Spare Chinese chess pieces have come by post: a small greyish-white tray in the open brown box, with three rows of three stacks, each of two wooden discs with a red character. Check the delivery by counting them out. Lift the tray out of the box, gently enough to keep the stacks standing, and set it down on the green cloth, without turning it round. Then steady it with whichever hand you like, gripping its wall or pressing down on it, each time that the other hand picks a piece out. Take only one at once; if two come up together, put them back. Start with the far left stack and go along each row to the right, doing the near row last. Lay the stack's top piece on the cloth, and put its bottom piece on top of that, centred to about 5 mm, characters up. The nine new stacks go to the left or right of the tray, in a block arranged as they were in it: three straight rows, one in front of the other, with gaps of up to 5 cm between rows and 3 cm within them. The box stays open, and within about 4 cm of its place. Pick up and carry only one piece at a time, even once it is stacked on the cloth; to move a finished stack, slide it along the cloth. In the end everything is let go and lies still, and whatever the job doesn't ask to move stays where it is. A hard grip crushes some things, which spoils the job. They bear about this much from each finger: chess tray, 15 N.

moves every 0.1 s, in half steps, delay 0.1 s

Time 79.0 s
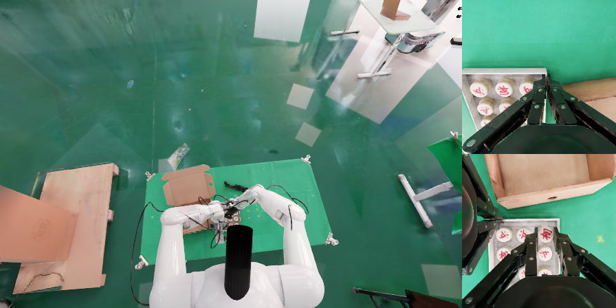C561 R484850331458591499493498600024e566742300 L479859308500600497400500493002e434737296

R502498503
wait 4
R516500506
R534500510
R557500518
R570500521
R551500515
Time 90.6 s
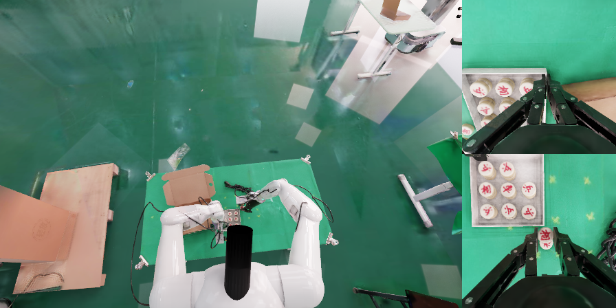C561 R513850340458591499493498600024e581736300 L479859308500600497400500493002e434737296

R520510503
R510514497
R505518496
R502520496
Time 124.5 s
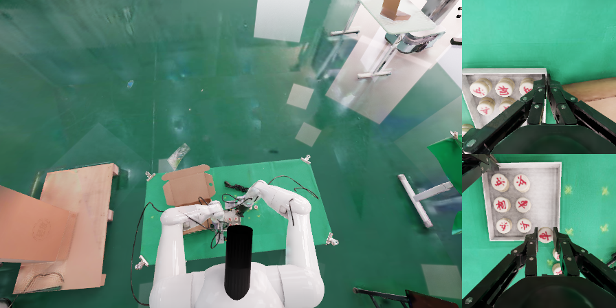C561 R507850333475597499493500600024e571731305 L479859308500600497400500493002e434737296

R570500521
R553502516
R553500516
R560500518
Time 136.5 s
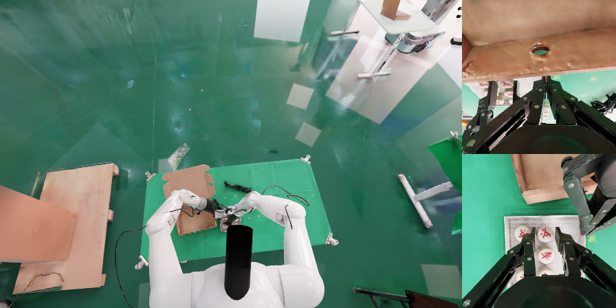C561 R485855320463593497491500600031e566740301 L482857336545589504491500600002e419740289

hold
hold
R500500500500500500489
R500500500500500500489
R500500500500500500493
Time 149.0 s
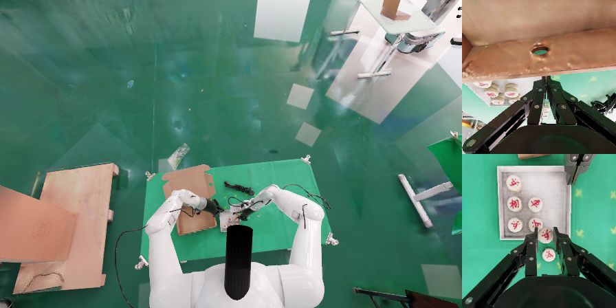C561 R508850327463593497491499600024e583734300 L482857336545589504491500600002e419740288

R537504510
R541506512
R531510505
R523514501
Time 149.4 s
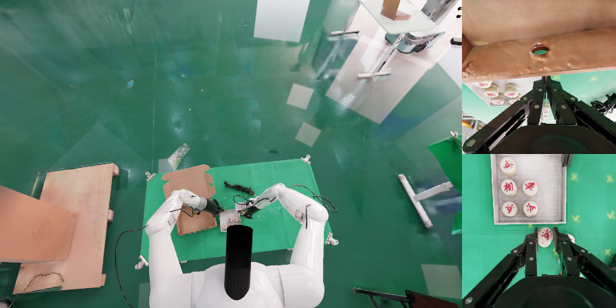C561 R515850330462593498491499600024e586733298 L482857336545589504491500600002e419740288

R517516500
R509516499
R502516499
R499518498
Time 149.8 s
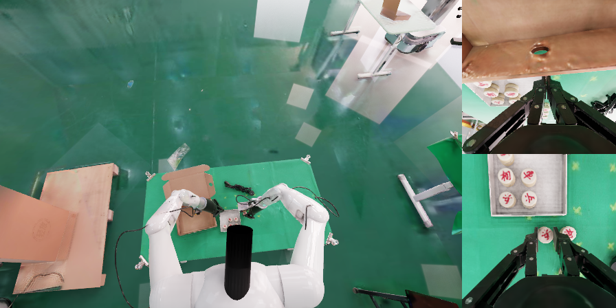C561 R518852330463593497491499600024e587734298 L482857336545589504491500600002e419740288

R496512498
R495514496
R496516498
R496512495
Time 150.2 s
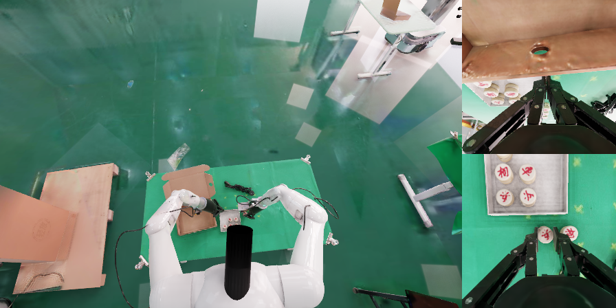C561 R518855330463593497491499600024e586735297 L482857336545589504491500600002e419740288

R495506496
R496502498
R496502498
R497502500
R496502498
R498502497
hold
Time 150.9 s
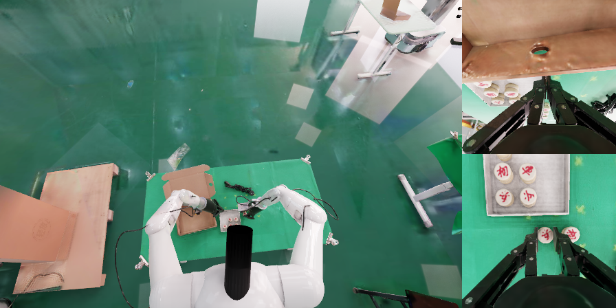C561 R517856330463593497491500600024e586736297 L482857336545589504491500600002e419740288

hold
hold
hold
R500500500500500500514
R500500500500500500507
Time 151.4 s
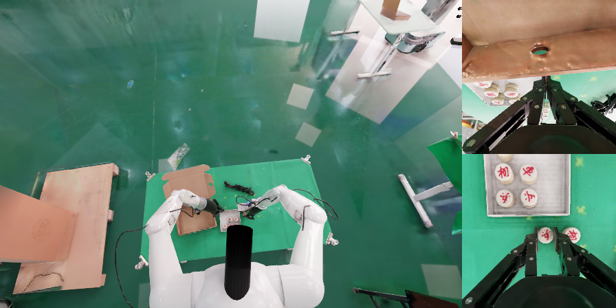C561 R517856330462593497491500600027e586736297 L482857336545589504491500600002e419740288

hold
hold
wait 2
R500494500
R500486500
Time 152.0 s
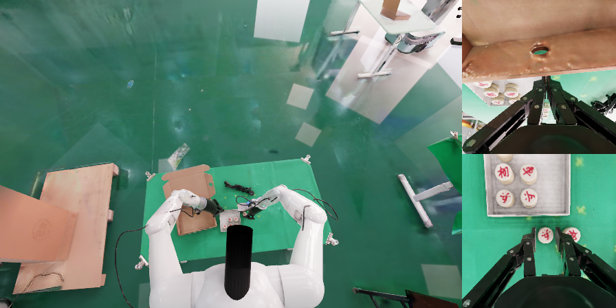C561 R517856330462593497491500600032e586736297 L482857336545589504491500600002e419740288

R498474501
R496466501
R473472493499500496500
R455480486501500492500
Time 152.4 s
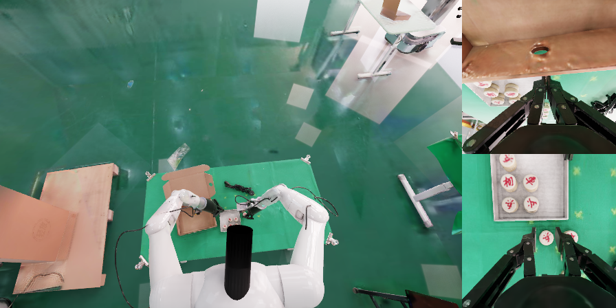C561 R515851329463593497493500600032e586734298 L482857336545589504491500600002e419740288

R433488479503496490500
R429494477501494492500
R442496481501494494500
R451500483503496493500
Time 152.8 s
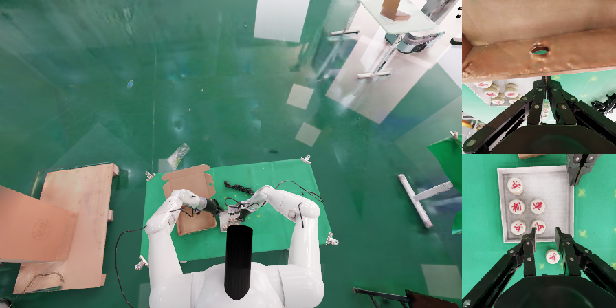C561 R502849324468595497492501600032e576733303 L482857336545589504491500600002e419740288

R461504486501498492500
R463502487501496494500
R474506494
R485512496
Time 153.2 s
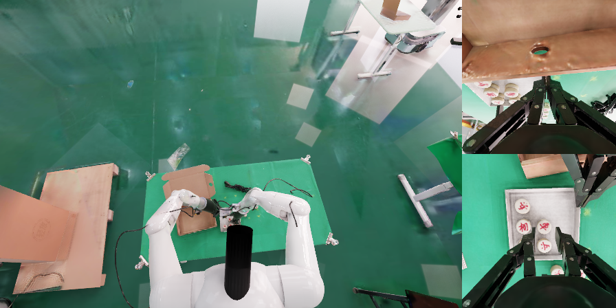C561 R495850322472596497492500600032e569734305 L482857336545589504491500600002e419740288

R489512495
R492514496
R497514500
R500516500
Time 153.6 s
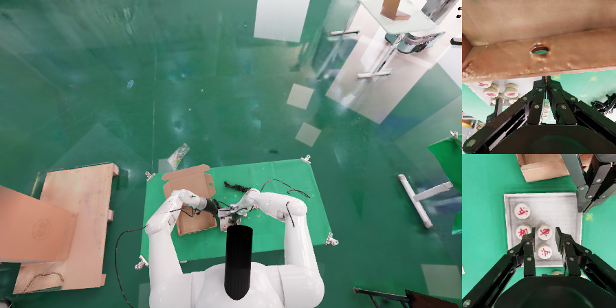C561 R494852322472596498492500600032e566735304 L482857336545589504491500600002e419740288

R500512500
R502512499
R500512500
R502510499
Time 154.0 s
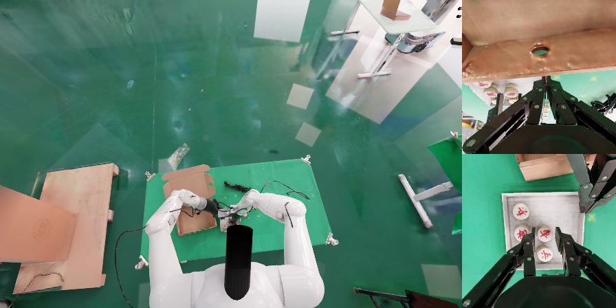C561 R494855322472596497492500600032e566736304 L482857336545589504491500600002e419740288

hold
hold
hold
hold
R500500500500500500489
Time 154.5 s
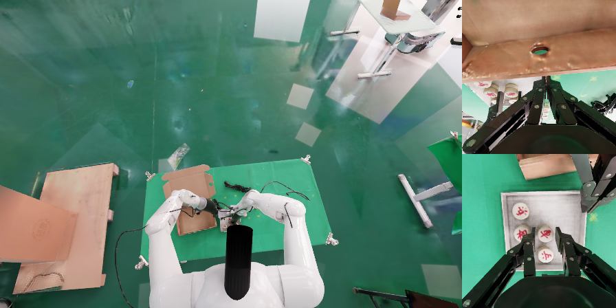C561 R494856321472596497492500600032e566737304 L482857336545589504491500600002e419740288

R500500500500500500489
R500500500500500500492
hold
hold
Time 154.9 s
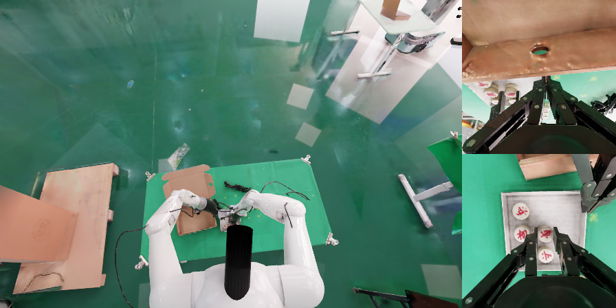C561 R494855321472596497492500600024e566736304 L482857336545589504491500600002e419740288

hold
R500494500500500500507
R500486500
R504472502
R509460506
R507472507
R505488506
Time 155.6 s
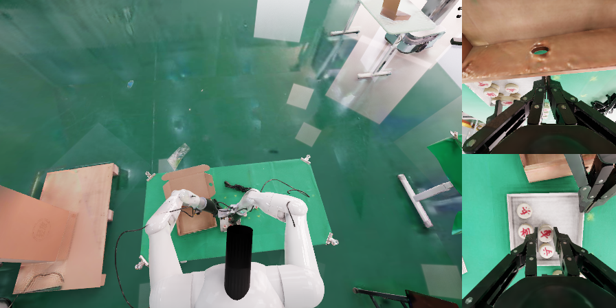C561 R494850321472596497491500600024e567734305 L482857336545589504491500600002e419740288

R504496502
R502496503
R502496503
hold
hold
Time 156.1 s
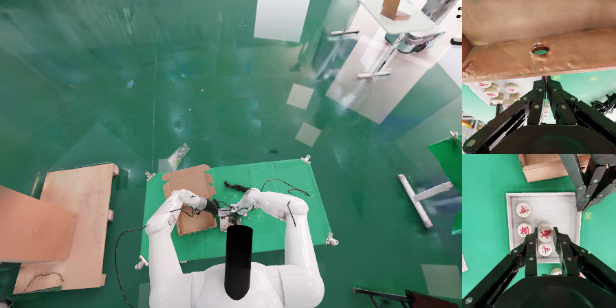C561 R495850321472596497491500600024e568733305 L482857336545589504491500600002e419740288

hold
hold
R516500506
R534500510
R557500518
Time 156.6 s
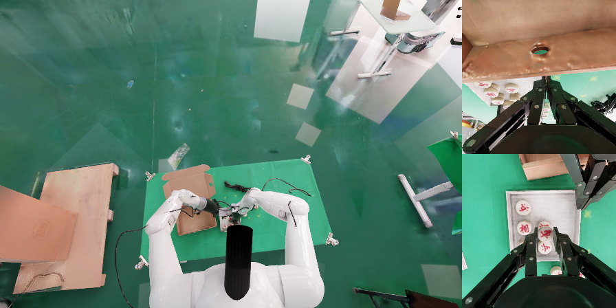C561 R498850322472596497491500600024e570733304 L482857336545589504491500600002e419740288

R568500520
R549500517
R549500517
R556498519
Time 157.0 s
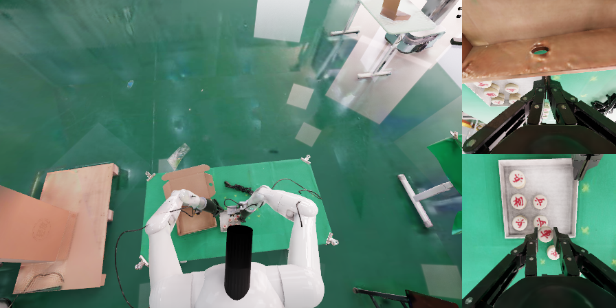C561 R508849325472596497490500600024e578732303 L482857336545589504491500600002e419740288

R576500524
R549500517
R546504516
R548504515
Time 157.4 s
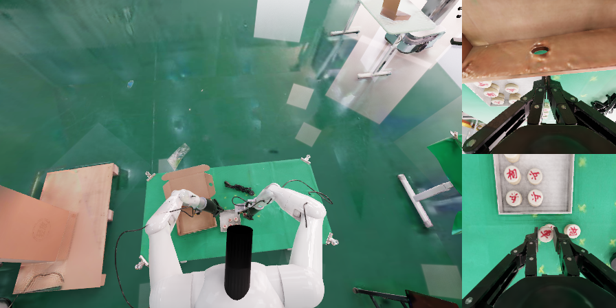C561 R519849328472596497490500600024e585730301 L482857336545589504491500600002e419740288

R551506515
R535516507
R522524504
R514522499
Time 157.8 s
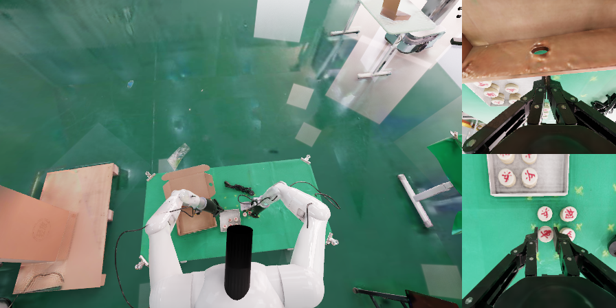C561 R527852331472596498491500600024e587730299 L482857336545589504491500600002e419740288

R504520499
R499520498
R498520497
R495518496
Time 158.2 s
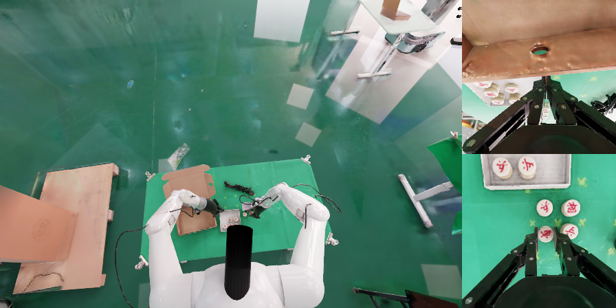C561 R528855331472596498492500600024e587732299 L482857336545589504491500600002e419740288

R496518498
R496518498
R496516498
R495510496
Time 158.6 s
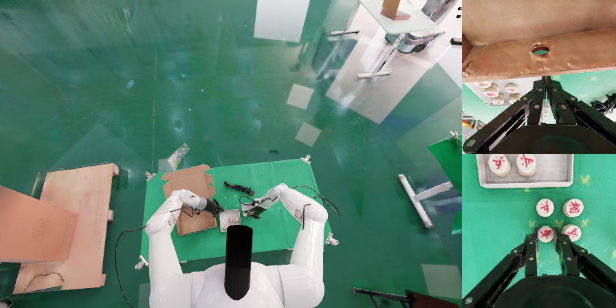C561 R528858331472596498492500600024e586734298 L482857336545589504491500600002e419740288

R495504496
R496502498
R498502497
hold
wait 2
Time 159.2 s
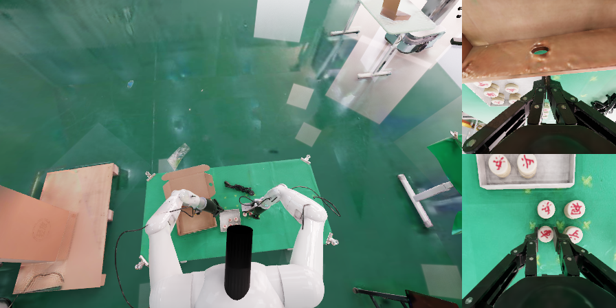C561 R528858331472596497492500600024e586734298 L482857336545589504491500600002e419740288

hold
hold
R500502500500500500514
R500500500500500500507
hold
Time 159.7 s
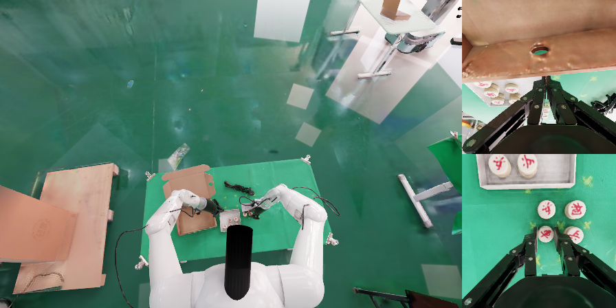C561 R528858331472596497492500600029e586734298 L482857336545589504491500600002e419740288

hold
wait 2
R501494502
R501486502
R501470502
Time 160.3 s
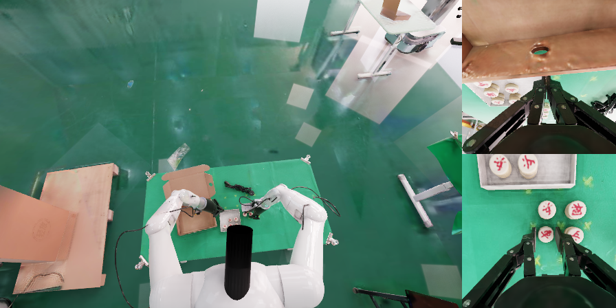C561 R527858330472596497492500600032e586733298 L482857336545589504491500600002e419740288

R501460502
R484460499
R465464493
R443478487
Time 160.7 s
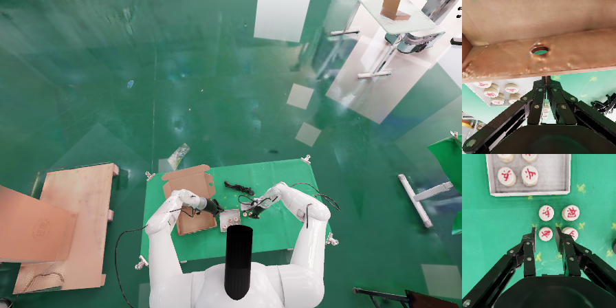C561 R525851330472596497493501600032e587731299 L482857336545589504491500600002e419740288

R431492483
R441498483
R439498484
R435498485
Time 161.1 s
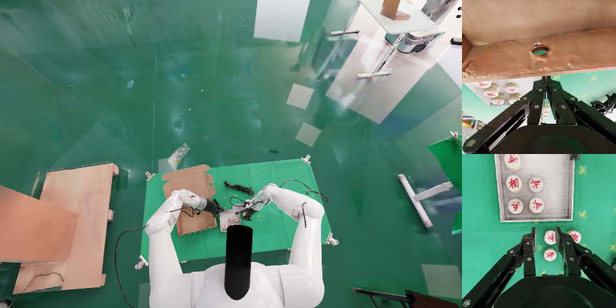C561 R513849326472596498493501600032e580731302 L482857336545589504491500600002e419740288

R422498480
R448498486
R453500487
R457506489
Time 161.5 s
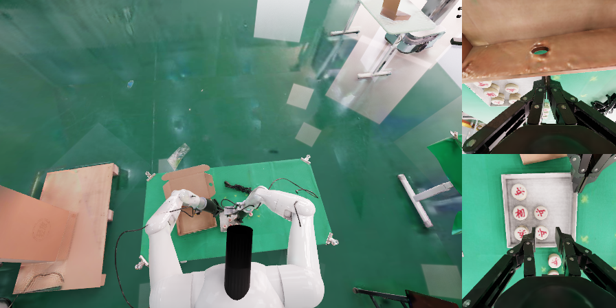C561 R501849324472596498492500600032e572733304 L482857336545589504491500600002e419740288

R455504488
R470516489
R481524491
R490522493
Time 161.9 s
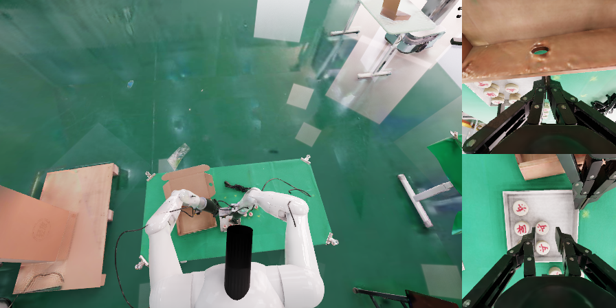C561 R495851322472596498492500600032e568734305 L482857336545589504491500600002e419740288

R494518495
R496516498
R499518498
R499510498
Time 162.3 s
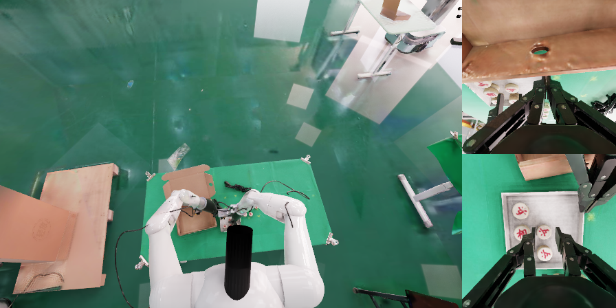C561 R494855322472596498492500600032e566736304 L482857336545589504491500600002e419740288

R499510496
R499514498
R499518498
R499510498
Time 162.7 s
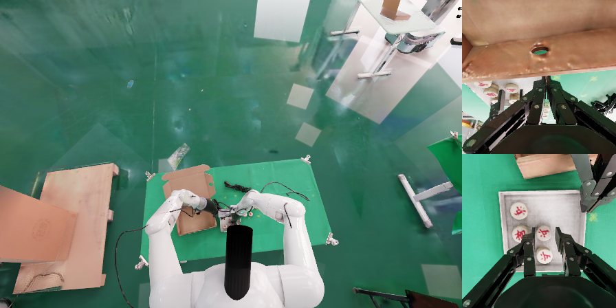C561 R494857322472596498492500600032e565737303 L482857336545589504491500600002e419740288

R498504497
hold
hold
hold
R500502497502500499489
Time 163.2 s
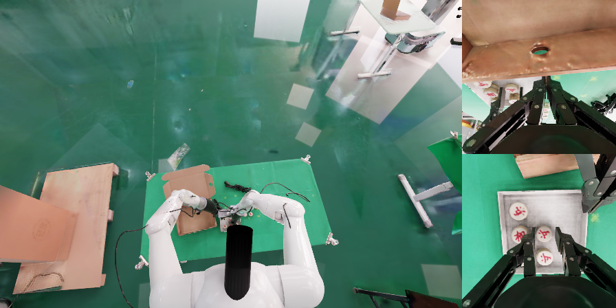C561 R494858322472596498492500600032e565738303 L482857336545589504491500600002e419740288

R500500497502500499489
R499500498500500500492
hold
hold
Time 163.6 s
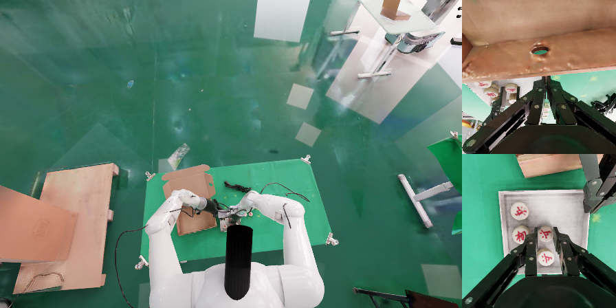C561 R494858321472596498492500600024e565738303 L482857336545589504491500600002e419740288

hold
R500492500500500500507
R500486500
R502474503
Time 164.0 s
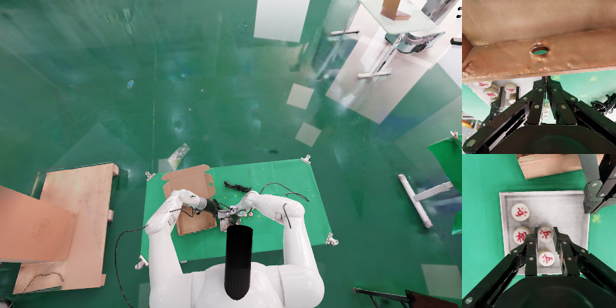C561 R493857321472596498491500600024e565737303 L482857336545589504491500600002e419740288

R504464505
R509464506
R516468508
R516482508
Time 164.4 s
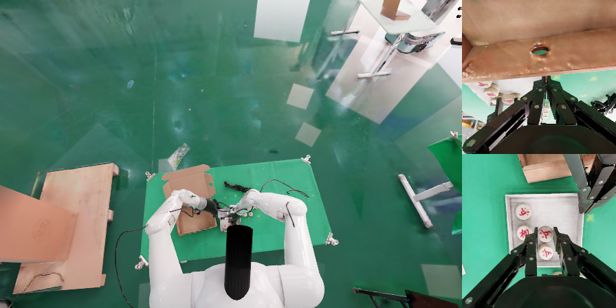C561 R495851321472596498491500600024e567734305 L482857336545589504491500600002e419740288

R507492507
hold
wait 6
R518500504
R536500509
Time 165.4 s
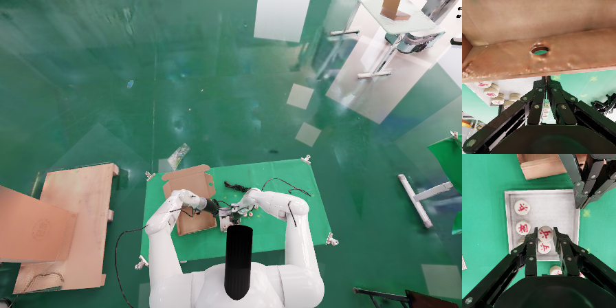C561 R496850322472596498491500600024e570733305 L482857336545589504491500600002e419740288

R556500516
R567500521
R549500517
R549500517
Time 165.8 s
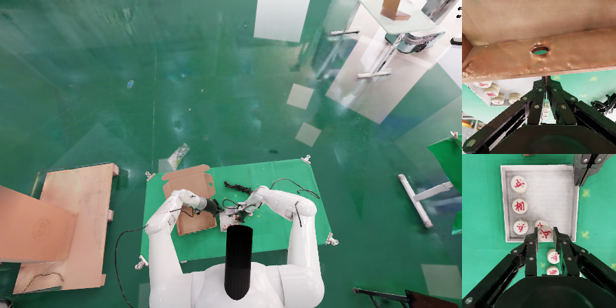C561 R508850325473596498491500600024e577732303 L482857336545589504491500600002e419740288

R557498518
R574500523
R549500517
R539502514
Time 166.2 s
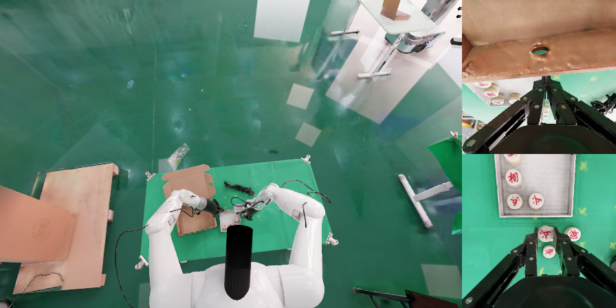C561 R518850328473596497491500600024e583731301 L482857336545589504491500600002e419740288

R537502513
R538504512
R529510506
R522514504
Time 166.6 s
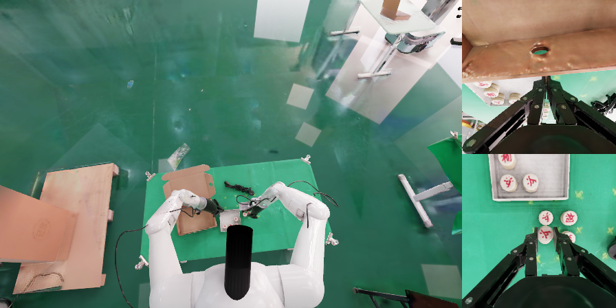C561 R525850330473596498491500600024e587730300 L482857336545589504491500600002e419740288

R517514503
R507514500
R502516499
R500518497
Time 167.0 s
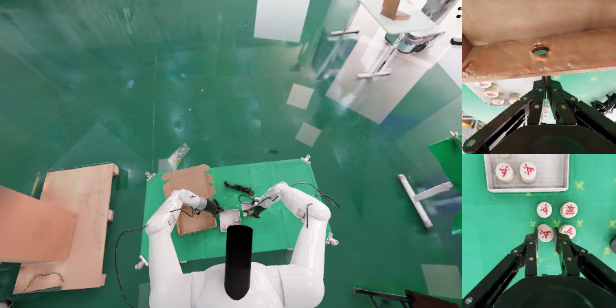C561 R528853331473596498492500600024e588731299 L482857336545589504491500600002e419740288

R496514498
R495514496
R495516496
R495514496
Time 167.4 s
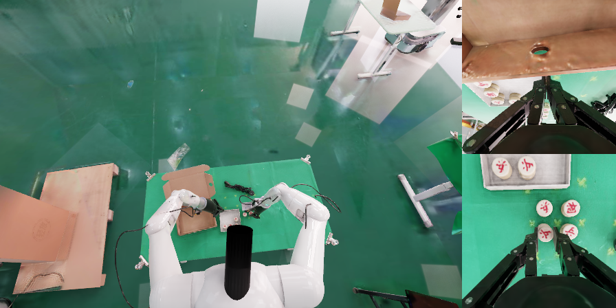C561 R528855331473596498492500600024e587732299 L482857336545589504491500600002e419740288

R495508496
R496504498
R496502498
R496502498
R496502498
hold
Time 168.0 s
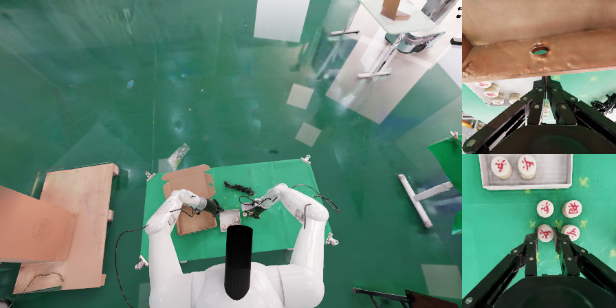C561 R528856331473596498492500600024e587733299 L482857336545589504491500600002e419740288

hold
hold
hold
R500500500500500500514
R500500500500500500507
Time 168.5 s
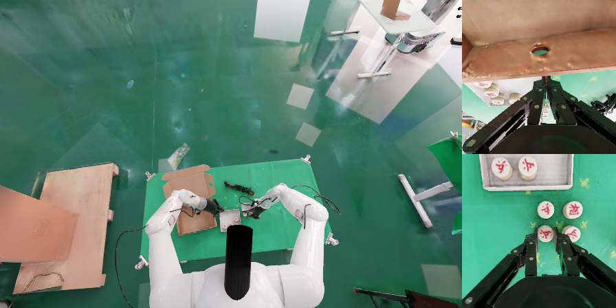C561 R528856331472596498492500600025e587733299 L482857336545589504491500600002e419740288

hold
hold
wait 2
R500494500
R500486500
